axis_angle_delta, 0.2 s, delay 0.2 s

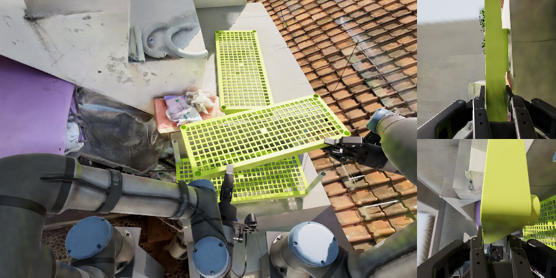R 308 -408 338, 30 96 0, 5 -1 -100, 32. L 201 -83 338, 99 -14 4, 5 2 -100, 32. Camera -153 -29 1019, 57 2 -82, 3 -100 0

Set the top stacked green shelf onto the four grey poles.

right position: -1.9 1.3 -0.9; rotation: 0.40 -0.79 -0.47 1.4; gripper: 0.0
left position: -0.5 1.9 -0.7; rotation: 0.16 -0.74 0.66 1.3; gripper: 0.0
